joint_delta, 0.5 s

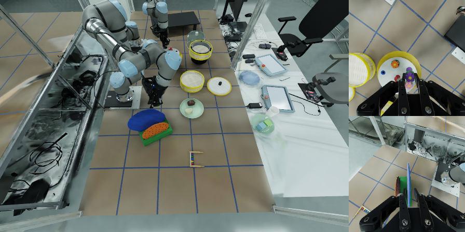R joints 43 -96 100 -86 -117 108, 285 -666 326, -46 -21 -86, -44 90 2, 30. L joints -118 -88 -111 -70 90 -244, 347 44 217, 0 0 -100, -60 80 0, 31. Camera 424 -1125 998, 0 49 -87, 100 -1 -1

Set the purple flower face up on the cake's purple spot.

R500500500500500500499 L499476461562500499469
